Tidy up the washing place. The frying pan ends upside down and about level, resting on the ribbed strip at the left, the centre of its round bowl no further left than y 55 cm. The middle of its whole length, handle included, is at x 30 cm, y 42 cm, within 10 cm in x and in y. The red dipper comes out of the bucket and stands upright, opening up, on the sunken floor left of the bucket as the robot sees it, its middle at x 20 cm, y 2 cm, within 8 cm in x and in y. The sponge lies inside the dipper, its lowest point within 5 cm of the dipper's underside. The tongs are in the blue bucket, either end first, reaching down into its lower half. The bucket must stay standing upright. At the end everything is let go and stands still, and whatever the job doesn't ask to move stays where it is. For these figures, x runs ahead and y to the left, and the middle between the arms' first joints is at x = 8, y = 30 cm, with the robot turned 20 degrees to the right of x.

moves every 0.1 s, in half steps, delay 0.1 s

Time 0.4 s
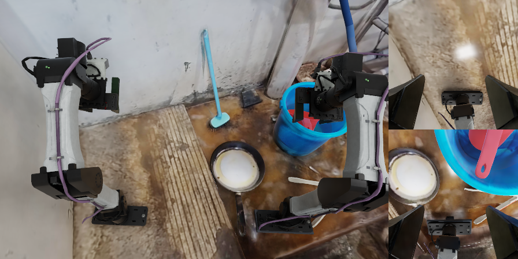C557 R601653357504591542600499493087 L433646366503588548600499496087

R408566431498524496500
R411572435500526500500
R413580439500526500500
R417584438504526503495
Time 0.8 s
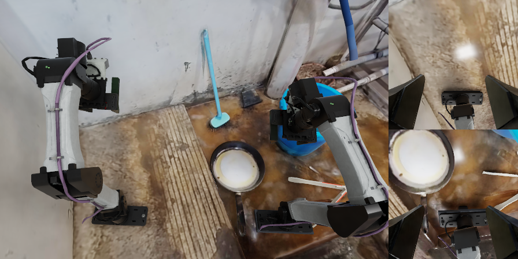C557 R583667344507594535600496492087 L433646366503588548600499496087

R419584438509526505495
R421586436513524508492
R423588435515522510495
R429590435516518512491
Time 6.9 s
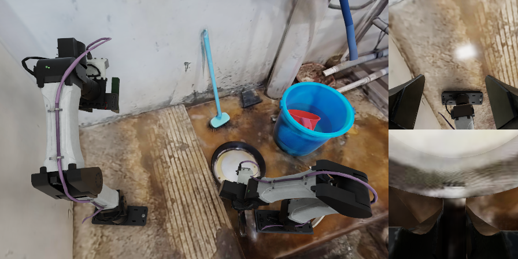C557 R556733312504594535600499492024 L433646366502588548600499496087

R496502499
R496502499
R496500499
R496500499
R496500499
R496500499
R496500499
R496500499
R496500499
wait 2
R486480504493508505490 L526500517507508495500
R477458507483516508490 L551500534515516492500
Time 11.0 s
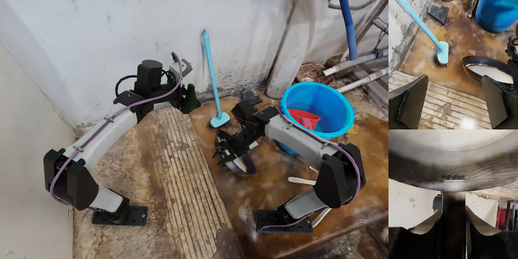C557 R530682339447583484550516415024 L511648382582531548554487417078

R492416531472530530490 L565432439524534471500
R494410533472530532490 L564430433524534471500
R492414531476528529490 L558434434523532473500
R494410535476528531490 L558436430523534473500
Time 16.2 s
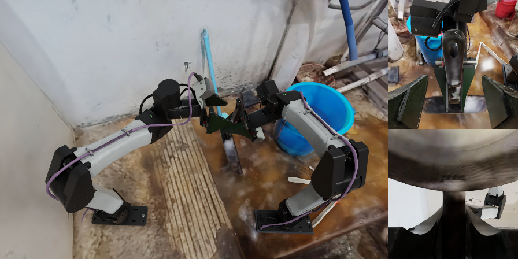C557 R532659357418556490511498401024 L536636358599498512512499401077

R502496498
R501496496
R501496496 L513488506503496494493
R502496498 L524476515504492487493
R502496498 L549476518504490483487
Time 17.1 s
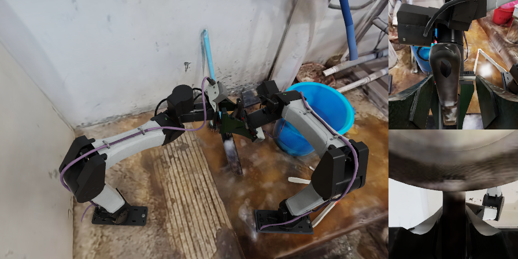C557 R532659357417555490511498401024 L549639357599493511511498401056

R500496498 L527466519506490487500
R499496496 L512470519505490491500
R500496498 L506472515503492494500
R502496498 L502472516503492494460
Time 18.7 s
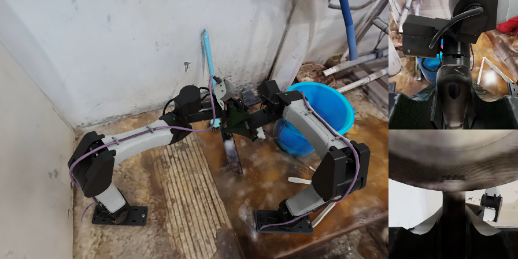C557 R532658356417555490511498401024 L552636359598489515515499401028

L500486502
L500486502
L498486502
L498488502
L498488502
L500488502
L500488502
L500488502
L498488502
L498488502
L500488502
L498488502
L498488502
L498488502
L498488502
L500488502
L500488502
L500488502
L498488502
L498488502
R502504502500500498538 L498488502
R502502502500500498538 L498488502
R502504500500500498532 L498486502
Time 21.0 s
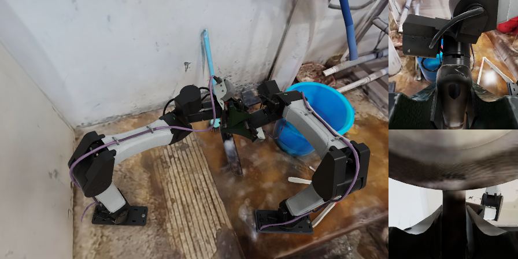C557 R532657356416554490511497401059 L553638359598490514514498401028

R502508500 L494478503505498495490
R502508500 L494476503505500495490
R504508498503498496500 L494478501505500495490
R504508498503498496500 L494478501505500495490
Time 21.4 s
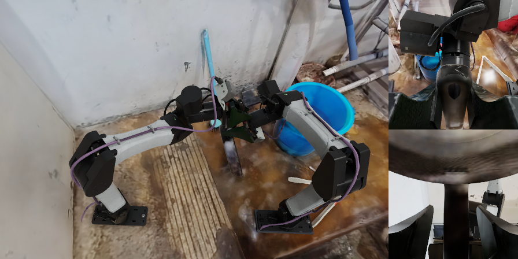C557 R532657356416553490510497401061 L553637359598490515515498401028

R526510501507498493500 L490450501505500495490
R551510506509496491500 L484420500505500495490
R572512509510494487500 L480392499505500493490
R559512501508492487500 L477402497507500491490
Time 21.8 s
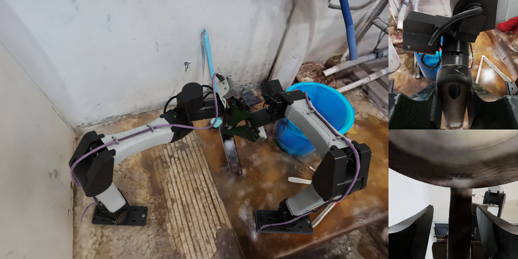C557 R537656359416553494507501400061 L554633360599492515515497401028

R539518493510486481500 L455408492507500493490
R529524488513484472500 L434416488505500495490
R532522496518484465500 L413408485
R528528494514486468500 L419402484507500493490
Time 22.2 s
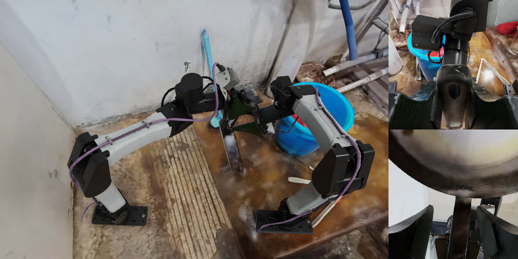C557 R541653360418557497510510401061 L550628361598495516516495401028

R530534498512488464500 L411398481509498491490
R534536500513488462500 L403408480509496493490
R539532505519486457500 L389426486506492497490
R534532502514488464500 L411440485506494497490
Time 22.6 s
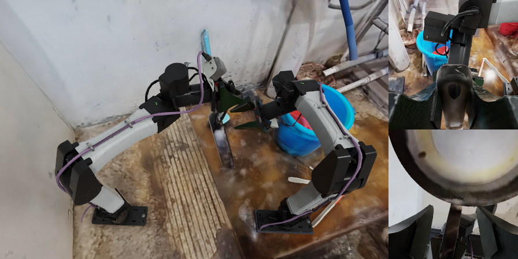C557 R543652361423564501514519403061 L539619362598494521521496402028

R538536501511488462500 L414454487504494499490
R540538501511488460500 L412468489502494504490
R545534504517488460500 L397476497501490508490
R541534503513490462500 L408474494503490506490
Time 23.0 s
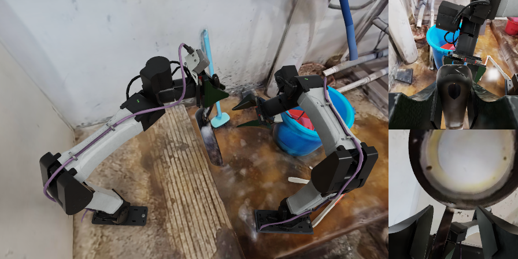C557 R546652363429570506519527406061 L527617365596498528528494404028

R547534502513490462500 L409474485505492505490
R553528505515488460500 L407476484505492505490
R559524506519488457500 L396478491503490508490
R555528505513488460500 L414478487505492507490
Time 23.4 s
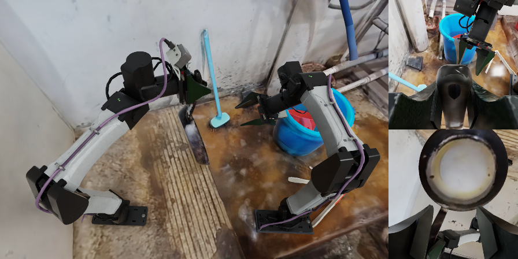C557 R549651365436576512523535409061 L514616368593503537537492407028

R563534504511488458500 L417480484505494507490
R571532507512488456500 L417482480503494510490
R580530510514488454500 L403484484501492510490
R571530505511488458500 L421482480503496508490
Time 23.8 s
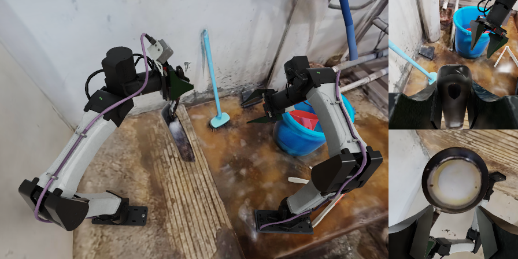C557 R556650367444580520529541413061 L501616371589508545546492411028

R579532506509486457500 L422484476503498508490
R588532509510486454500 L422490476501498510490
R601528513512486452500 L411492479498494512490
R587530505509486457500 L430492475499498510490
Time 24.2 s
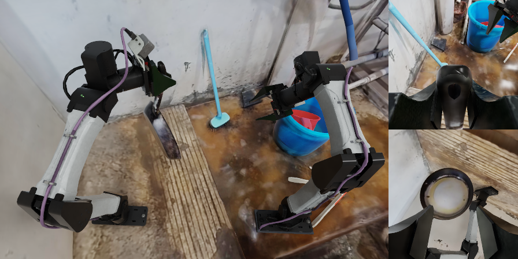C557 R564649370453584527535546418061 L487615374584512553554494416028

R591528504506486455500 L434496472499500510490
R599528505506486455500 L430506477495500511490
R612524510508486453500 L417510484491496511490
R597528504504486455500 L438512486493498509490
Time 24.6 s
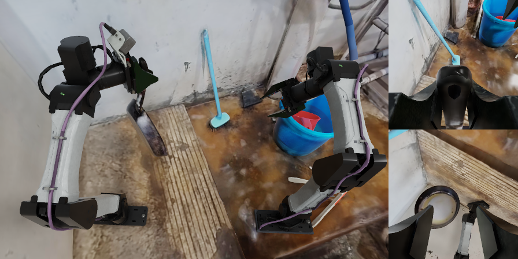C557 R575647373462586535541549423061 L474612374579517560561497421028

R593528500502484455500 L440518488491500509490
R593528498500482454500 L438524488489500507490
R605524503502482451500 L422520492487496508490
R591526498498484456500 L442518489491500507490
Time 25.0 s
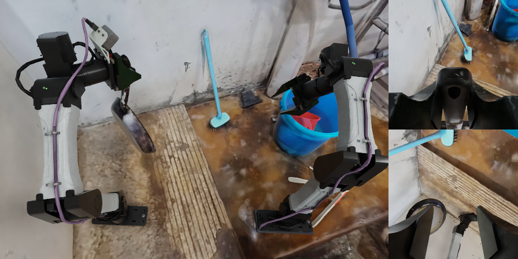C557 R586646375471587540549549428061 L461613377572523566568499427028

R592526494498482452500 L448526487491502507490
R598524491497480448500 L448536485489502505490
R600522491495480448500 L448538485486502504490
R603522489495478444500 L456556489488502504490
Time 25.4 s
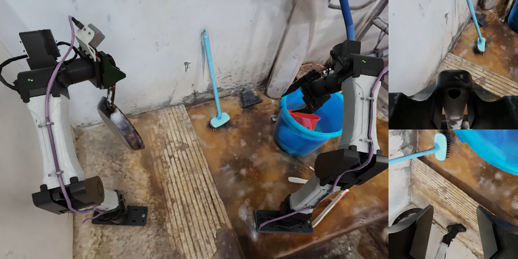C557 R595645377481587545559546434061 L449616379565530570573501432029

R605524483490474441500 L468570490488504504490
R592524482489478447500 L484566486490506501490
R590528482485478447500 L496582486490506499490
R587532483483478448500 L506590487490506499490
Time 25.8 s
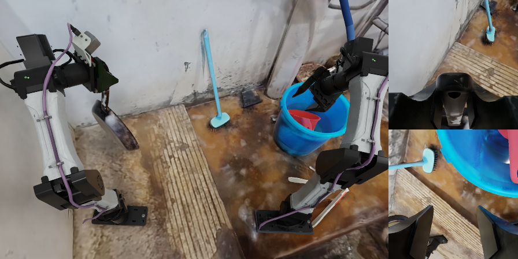C557 R604645376492588547571538441061 L444625381563535569574501433028

R589534485481476448500 L511596489492506501490
R593546490477474445500 L528580494495512507490
R598558497473472443500 L545564502499520510490
R587554501473476449500 L542552499499520510490
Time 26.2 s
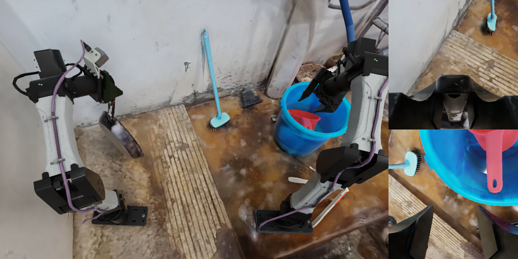C557 R611648376501590543582524448061 L447637382563541566572499431029

R590568509469476450500 L549558508492526513490
R593580514463474448500 L556564515484530518490
R584574511466478454500 L548564516482528518490
R569556507473484461500 L550566514478530521490
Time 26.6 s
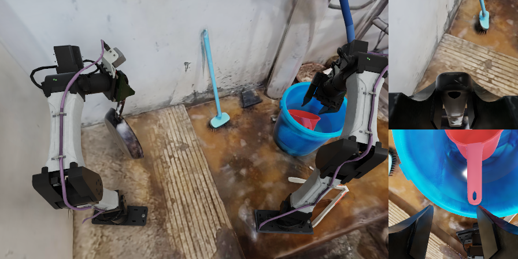C557 R618656378509593535589508455061 L458639386569545556562502422029

R556532499480488468500 L555566505479532525490
R548518496486490472500 L546562500479528525490
R544516494487492475500 L552564493481532527490
R540516495487494475500 L555562487481534529490
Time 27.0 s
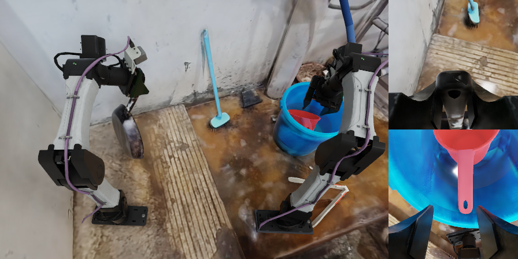C557 R620658379512594533590504457061 L468643389572554544551501414028

R539518493485494478500 L547558486483532526490
R539518491485494478500 L552558477485534528490
R539518491485494478500 L555556471487534528490
R537518491485494478500 L550552469487534528490
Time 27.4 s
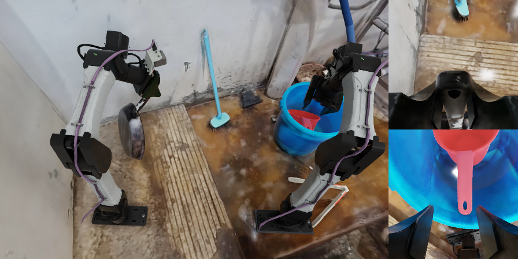C557 R620658379512593533590504457061 L479649389570565530538501407028

R537518491485494478500 L553554461487534528490
R537518491485494478500 L551552455487534528490
R537518491485494478500 L546550450487534526490
R537518491485494478500 L547552444489534526490
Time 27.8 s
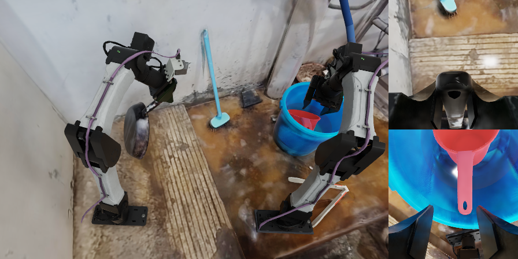C557 R621658379513594533591503458061 L491654385565574518522504403029

R535516493485496480500 L544556436487534528490
R530514494488498483500 L544558432487534528490
R524508495492500487500 L541564426485534528490
R517502494495500491500 L534568423485532528490
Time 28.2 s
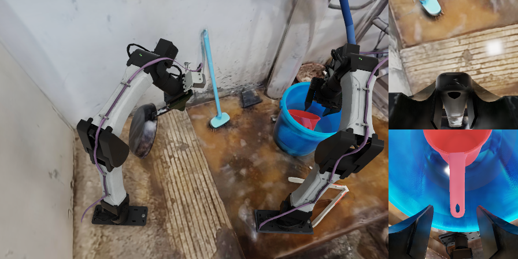C557 R623660379517594529591496460061 L501659379558581509507506400028

R515500494497500490500 L530570420488532530490
R513500494497500492500 L523580412486532532490
R513500494497502492500 L519582411486532532490
R513498494497502492500 L515582409488530530490
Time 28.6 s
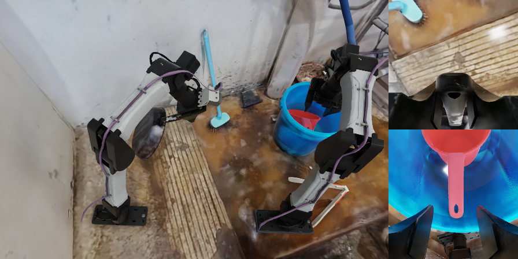C557 R624661379517594529592496460061 L510666369549587502491507401028

R513498494497502492500 L501564429487522524490
R513498494497502492500 L495562426489522522490
R513498494497502492500 L490560421491522521490
R511498495497502492500 L490570407491526525490
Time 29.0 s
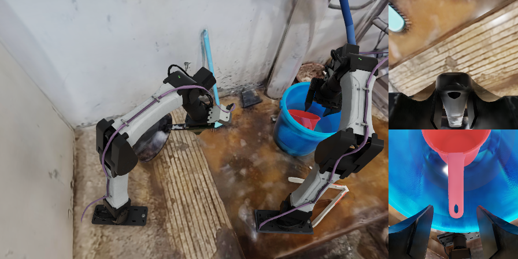C557 R624661379517594529592496460061 L515674361540591497479506402028

R511498495497502492500 L482556420491522523490
R510498497497500492500 L476552420493520521490
R510498497497500494500 L471552417493522521490
R510498497497500494500 L470560405495526523490
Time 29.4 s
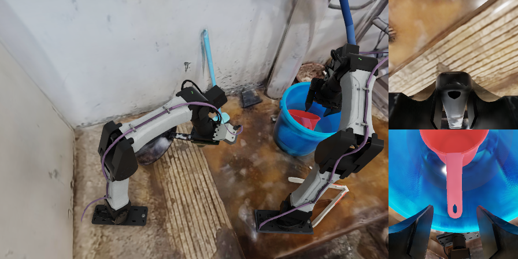C557 R624661378518594529592495460061 L518683351531595495468506406028

R510498497 L469550419493520521490
R508498497 L466550422494520519490
R508498497 L462550420494520519490
R510498497 L458560409497522521490
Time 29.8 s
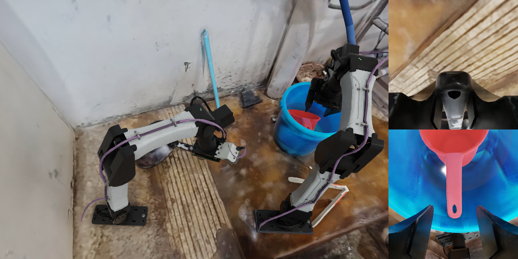C557 R624661378518594529592495460061 L518690342523597495457506410028

R510498497 L460546426494516519490
R510498497 L459548431494516517490
R508498497 L459552431496516517490
R508498497 L454556427496516519490
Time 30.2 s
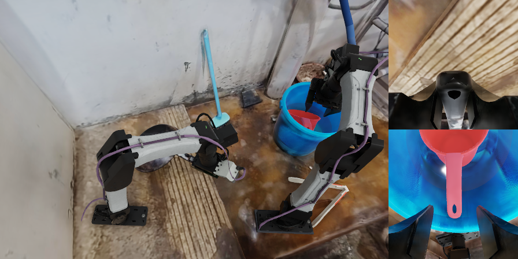C557 R624661378518594529592494460061 L517698333516599497448506415028

R506498497 L452564425496518519490
R506498497 L455566431496516517490
R506498497 L456552443494510515490
R506498497 L457548449494508513490
